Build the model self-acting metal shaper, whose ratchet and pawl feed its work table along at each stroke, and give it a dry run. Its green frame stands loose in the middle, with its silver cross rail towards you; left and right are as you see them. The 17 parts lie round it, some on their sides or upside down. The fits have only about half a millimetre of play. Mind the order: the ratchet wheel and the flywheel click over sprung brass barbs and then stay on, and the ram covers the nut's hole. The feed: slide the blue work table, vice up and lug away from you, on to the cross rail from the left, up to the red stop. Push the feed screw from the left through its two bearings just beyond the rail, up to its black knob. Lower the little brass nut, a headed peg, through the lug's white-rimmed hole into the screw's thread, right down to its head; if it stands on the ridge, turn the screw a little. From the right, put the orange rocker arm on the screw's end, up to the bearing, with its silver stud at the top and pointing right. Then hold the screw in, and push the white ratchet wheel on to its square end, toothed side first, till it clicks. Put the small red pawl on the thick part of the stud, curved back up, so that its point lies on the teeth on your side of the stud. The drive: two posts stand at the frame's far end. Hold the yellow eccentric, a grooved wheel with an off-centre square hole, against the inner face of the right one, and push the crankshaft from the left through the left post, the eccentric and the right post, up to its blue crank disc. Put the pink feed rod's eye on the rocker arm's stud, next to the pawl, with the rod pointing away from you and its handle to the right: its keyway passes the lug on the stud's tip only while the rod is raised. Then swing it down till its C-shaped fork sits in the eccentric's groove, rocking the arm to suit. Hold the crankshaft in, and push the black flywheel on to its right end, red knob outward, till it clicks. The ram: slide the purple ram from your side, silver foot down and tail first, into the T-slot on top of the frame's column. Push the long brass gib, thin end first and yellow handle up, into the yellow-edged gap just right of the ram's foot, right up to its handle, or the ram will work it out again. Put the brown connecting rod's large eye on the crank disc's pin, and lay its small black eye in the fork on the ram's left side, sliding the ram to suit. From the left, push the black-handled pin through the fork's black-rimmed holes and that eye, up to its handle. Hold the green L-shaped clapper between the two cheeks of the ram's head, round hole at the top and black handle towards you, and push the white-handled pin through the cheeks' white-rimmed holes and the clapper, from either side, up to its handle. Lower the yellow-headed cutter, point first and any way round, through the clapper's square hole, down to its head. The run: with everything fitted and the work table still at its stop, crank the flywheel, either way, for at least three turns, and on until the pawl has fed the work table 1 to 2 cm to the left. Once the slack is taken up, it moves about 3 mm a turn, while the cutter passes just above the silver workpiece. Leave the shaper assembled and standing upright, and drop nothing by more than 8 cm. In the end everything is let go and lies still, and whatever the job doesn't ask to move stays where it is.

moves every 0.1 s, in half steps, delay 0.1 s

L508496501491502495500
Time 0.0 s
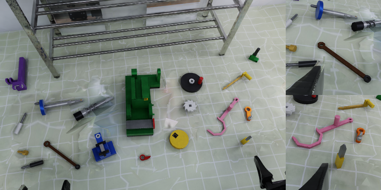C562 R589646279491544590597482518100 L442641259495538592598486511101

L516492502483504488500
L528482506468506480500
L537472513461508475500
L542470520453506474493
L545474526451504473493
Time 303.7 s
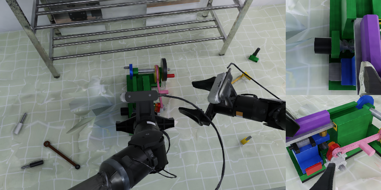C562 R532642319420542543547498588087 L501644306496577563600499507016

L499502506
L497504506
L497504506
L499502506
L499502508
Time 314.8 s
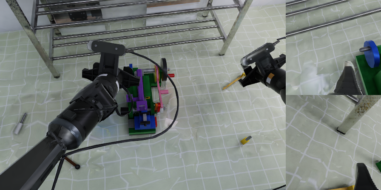C562 R590646353497558582581454536033 L482627334510561579598507482052

R618562461448532493500 L530522393518578498505
R566550460455512508500 L533518418506556497500
R541552449451502524500 L537528404499552496500
R497530459460482545500 L534532394495550493500
R466508469468468560500 L532540375489552491500
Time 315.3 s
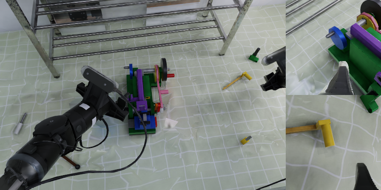C562 R609655345507581558587467537033 L485630317544552573582509444059

R437486502494456562500 L530532393489544492500
R426474529514456560500 L528524413491534493500
R441502535517470541500 L517512446495520495500
R460532531511484522500 L510506471497510496500
R480534517503494510500 L506502487
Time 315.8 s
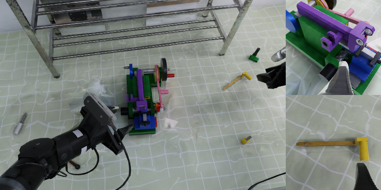C562 R600654347465578553582498557033 L489635301562553558567502426059

R491522509 L505504491
R495512505 L505504491
R497506504 L505504491
R497506504 L505502495
R497504504 L503500496
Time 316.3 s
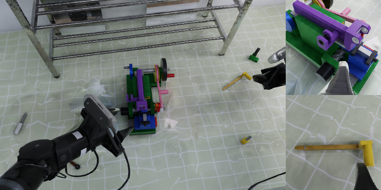C562 R599657348463576553582500558033 L489635299563553557566501425059

R498502502
hold
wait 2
R493516505500498500495
R489528511500498500495
R486532512
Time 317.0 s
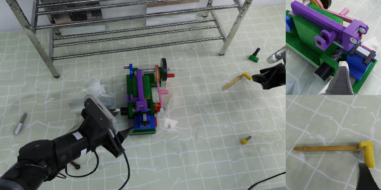C562 R598659349462576553581500558030 L490635299563553556566501425059

R490530513
R497518510
R499514508
R501514508
R499516510
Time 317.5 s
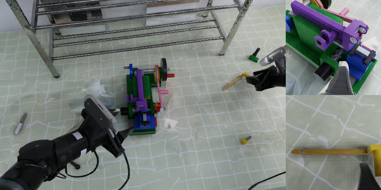C562 R596664350461576552581501559029 L490635299563553556566501425059

R499516510
R501510508
R501508506
R501508506
R501506504
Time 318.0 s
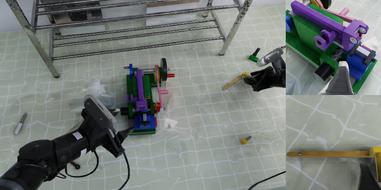C562 R595666352461576552581501559029 L490635299563553556566501425059

R501504504
R504502503
R504502503
R504500503
R504500503
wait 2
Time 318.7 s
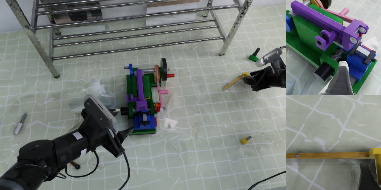C562 R595667352462576552581500559029 L490635299563553556566501425059

hold
hold
R500500498500500500472
R500500500500500500472
R500500500500500500487
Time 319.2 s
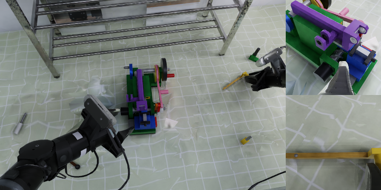C562 R595667352462576553581500558013 L490635299563553556566501425059

R500500498500500500490
R500500500500500500490
R500500500500500500490
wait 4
R496474499
R494448499500500502490
R453428492485514520490
R410412482473526539490
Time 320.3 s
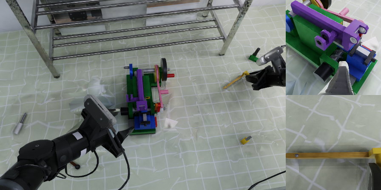C562 R595664352463577552582501557012 L490635299563553556566501425059

R375426470459538551490
R360442460452542556490
R363458450446544556490
R366466442442544555490
R373468435441544553490
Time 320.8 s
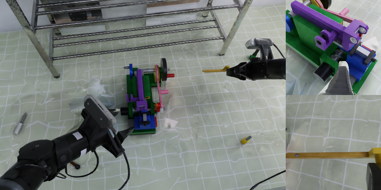C562 R570652347450575542586543527012 L490635299563553556566501425059

R376468431439544549490
R381466426435544546490
R383466422434544544490
R390466415430544541490
R395466412428544539490
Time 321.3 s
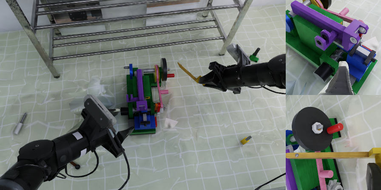C562 R544647333438573528569568476012 L490635299563553556566501425059

R401466406425542535490
R406468403425542531490
R412468400424540526490
R417470396422540524490
R425472393419540520490
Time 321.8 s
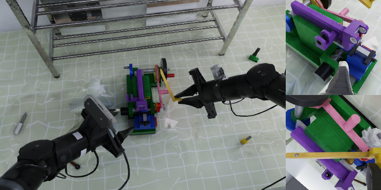C562 R524641315429569512540554426012 L490635299563553556566501425059

R431472392419540518490
R441480397422538512490
R446488402424534510490
R466512437445524505490
R484532470465516504490
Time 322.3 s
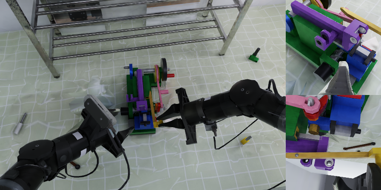C562 R510638296424564497513511401012 L490635299563553556566501425059

R495528489484508502490
R498520498492504501490
R500508500
R502504500
R502504500
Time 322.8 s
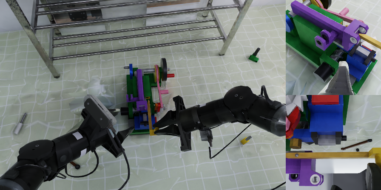C562 R509642293423563494508501400012 L490635299563553556566501425059

R504504501
R502504500
R502504500
hold
hold
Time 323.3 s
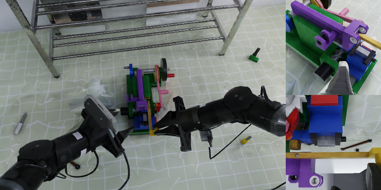C562 R509642293423563494508500400012 L490635299563553556566501425059

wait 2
R498500500500500498490
R496502501501498494490
R497502506
R499500510
R497498510
R497496510
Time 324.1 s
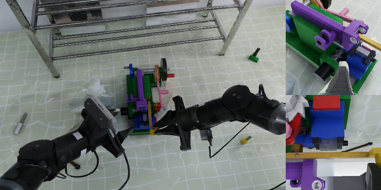C562 R509643294424565493508500400012 L490635299563553556566501425059

R497496510
R497496510
R497496508
R499494508
R501494508
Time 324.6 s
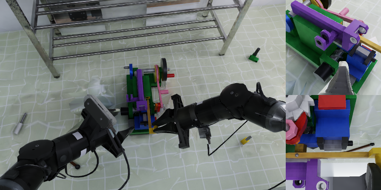C562 R508643295424565494509500400012 L490635299563553556566501425059

R501494510
R499494510
R499496510
R498496512
R498496514
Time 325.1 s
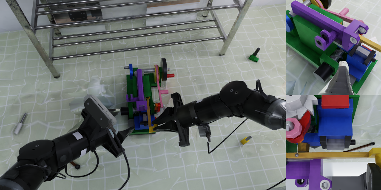C562 R508643296424565493509500400012 L490635299563553556566501425059

R498496518
R497498520
R500500500500500500490
R500500500
hold
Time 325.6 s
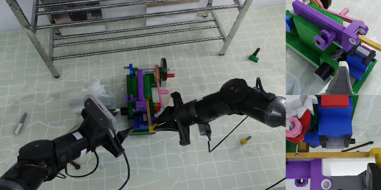C562 R508643296424564491511498401012 L490635299563553556566501425059

hold
R498500498504502501490
R497498494506504501490
R499498492504504501490
R499496492
R499490496
R498488498
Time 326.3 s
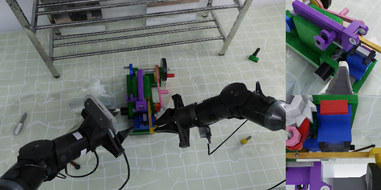C562 R509644296424565493508499400012 L490635299563553556566501425059

R498486498
R498486498
R496486497
R498486498
R498490498
R498494498
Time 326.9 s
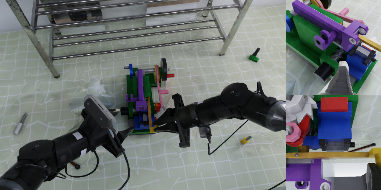C562 R509643296424565494508500400012 L490635299563553556566501425059

R498496498
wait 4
R498500498
R496498497
hold
R498500502
R499500506
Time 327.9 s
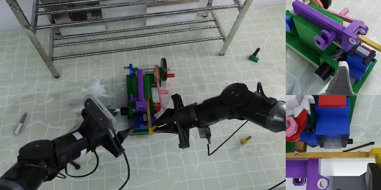C562 R508643295424564494509501400012 L490635299563553556566501425059

R501500508
R501500510
R501502510
R501502510
R501504510
R500504512
R500506512
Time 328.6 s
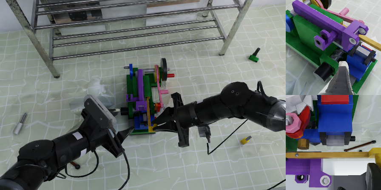C562 R508642296424564494508501400012 L490635299563553556566501425059

R498506514
R498506516
R497506520
R500500500
R500500500500500500490
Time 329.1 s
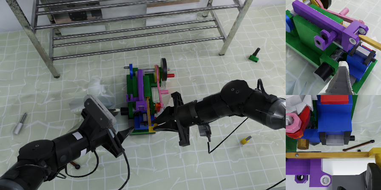C562 R508642296424564493509499400012 L490635299563553556566501425059

R501502504
R501502504
R501504504
R502504502
R501506504
R501506504
R501508506502502500490
R501508506
R501508506
R503508508
R503510508
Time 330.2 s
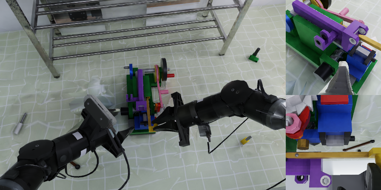C562 R508642296423564493509500400012 L490635299563553556566501425059

R501510508
R501508506
R501508508
R501508508
R499508508
R499508508
R499504508
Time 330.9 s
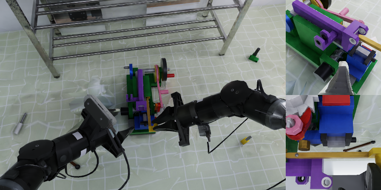C562 R508642296423564493509500400012 L490635299563553556566501425059

R501502508
R499502508
R499500508
R501500508
R501500510
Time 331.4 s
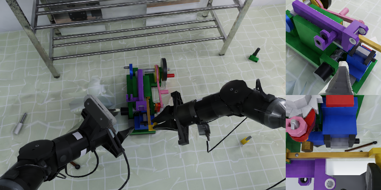C562 R508643297423564494509501400012 L490635299563553556566501425059

R501500510
R501502508
R501500506
R501500506
R501500506
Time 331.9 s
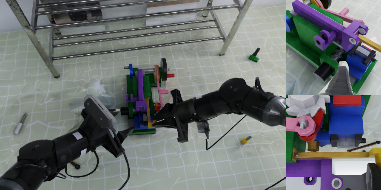C562 R508643299423564495508501400012 L490635299563553556566501425059

R501500506
R501500504
R501500506
R499500506
R499500506
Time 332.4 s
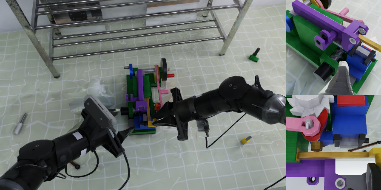C562 R508643300423564494508501400012 L490635299563553556566501425059

R500500502
hold
hold
hold
hold
hold
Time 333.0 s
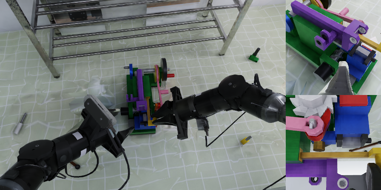C562 R508643301423564494508501400012 L490635299563553556566501425059

hold
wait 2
R502502500500500500508
R504502503
R503502504498498500500
R503502506
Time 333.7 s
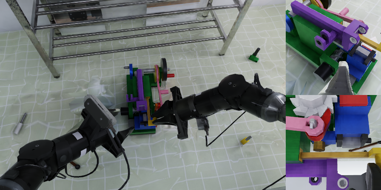C562 R508643301423564493509500400012 L490635299563553556566501425059

R501502510
R500502514
R500502518
R501504520
R502504516
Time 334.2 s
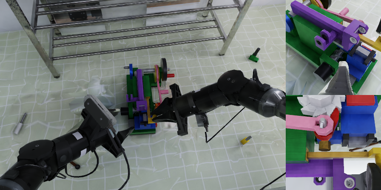C562 R507642303423564492510500401012 L490635299563553556566501425059

R502502516
R502502516
R502504516
R502502518
R501502520
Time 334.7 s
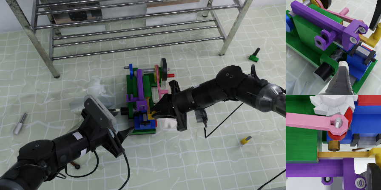C562 R507643306423564492511500401012 L490635299563553556566501425059

R501502520
R501502520
R501502520
R502502518
R502502518
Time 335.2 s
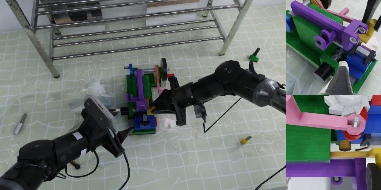C562 R507643309423564491511500401012 L490635299563553556566501425059

R501502520
R501502520
R501502520
R501502520
R501502520
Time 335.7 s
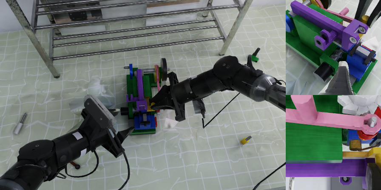C562 R507643312423564491511500401012 L490635299563553556566501425059

R501502520
R501502520
R501502520
R501502520
R501502520
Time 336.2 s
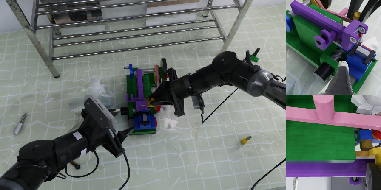C562 R506642316423564491511500401012 L490635299563553556566501425059

R502502516
R502502512
R502502512
R502502512
R502502512
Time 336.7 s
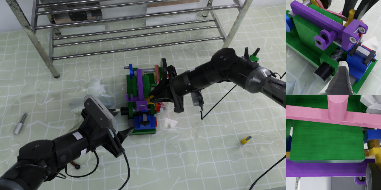C562 R506642318423564491511500401012 L490635299563553556566501425059

R502500514
R502500514502506498500
R504500517502506498500
R504500517502506500500
R504500517502506500500
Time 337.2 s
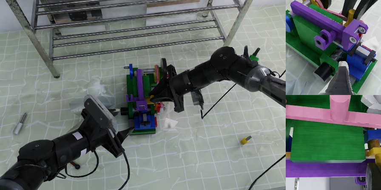C562 R506642318424564490513499401012 L490635299563553556566501425059

R504500517502508500500
R504500517502508500500
R504500517502506500500
R504500515502506500500
R502498512502506500500
R502500512
R503500510
R503500510
R503500506
hold
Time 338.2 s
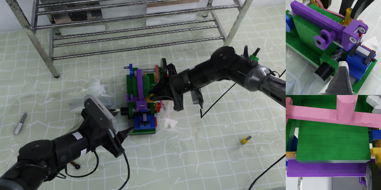C562 R506642319424564492511500401012 L490635299563553556566501425059

hold
hold
R500500498498500500514
R499500496498498500507
R497500492
R492500487498494500500
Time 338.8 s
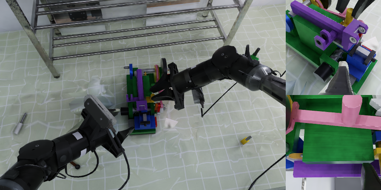C562 R507643320423564493509500400021 L490635299563553556566501425059

R491500489498494500500
R493500489498494500500
R493500489
R493500489
R495500491
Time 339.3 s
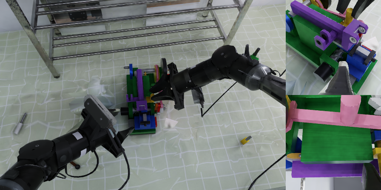C562 R507642320423564492510499400020 L490635299563553556566501425059

R495500491
R497500494
R499500496
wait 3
R506494499 L491506509506500513500
R514488500 L482510518515498524500
R528476502 L462520529526498548500
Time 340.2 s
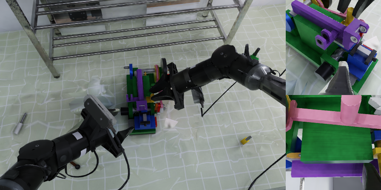C562 R507642320424564492510499401020 L489636300562554557566504425059

R538466501 L451524538532498563500
R550464504504500499500 L441526537531500575492
R554468505507500495500 L435526534528502578492
R562504518518500482508 L430524525522504581489
R571538527528500469508 L429524517517508585492
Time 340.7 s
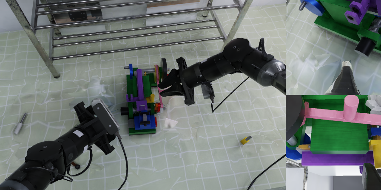C562 R514638322425566493510501401021 L478642305535565567553546428051

R593566544544498455514 L430522509512506580489
R574550538537498464510 L451512504502506559492
R585550547544494459505 L450516496496508560500
R598546555553488452510 L444522483487510567492
R617546564564482442509 L434522477482512576493
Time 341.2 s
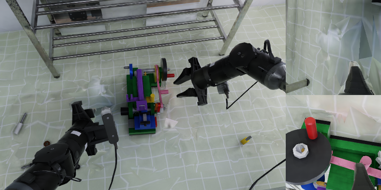C562 R528649329444582509516521404038 L466645305507571570519568429037

R620532572568476440512 L432522467475516579494
R614516571568472440508 L432520461472516579500
R598498565568466442510 L436518451464518576500
R587486562568460444507 L439514446460520573500
R567474555568454446505 L440510438453520568500
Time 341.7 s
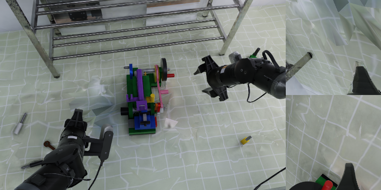C562 R550656342474588540546548425057 L452649297474577558474552419030

R554464551566450446500 L442510434449522566500
R533458541563446450500 L443522440450520558500
R518452533561442451500 L444534448451518552500
R498450518558438455500 L456548468465512534500
R485450508558434457500 L464556483477506519500
